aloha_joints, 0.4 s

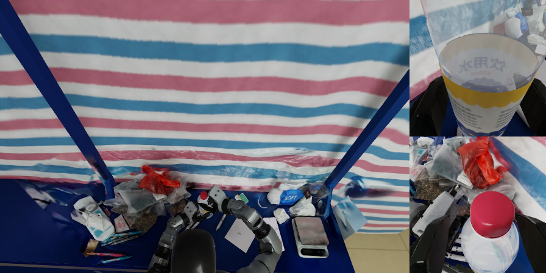R joints -60 -44 11 -21 59 64 18, 332 -16 233, 49 77 -41, 84 -54 -1, 58. L joints -33 17 -14 1 -13 19 -37, 346 -22 119, 54 -83 -15, -84 -55 -2, 60. Camera -93 -28 1095, 67 0 -74, -3 -100 -2
[-0.583, 0.289, -0.247, 0.024, -0.222, 0.323, -0.637, 0.74, -1.044, -0.770, 0.187, -0.364, 1.033, 1.110, 0.318, 0.71]

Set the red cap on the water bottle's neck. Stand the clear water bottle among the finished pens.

[-0.872, 0.347, -0.259, 0.567, -0.295, 0.042, -1.135, 0.24, -1.187, -0.837, 0.391, 0.011, 0.777, 0.719, 0.952, 0.71]
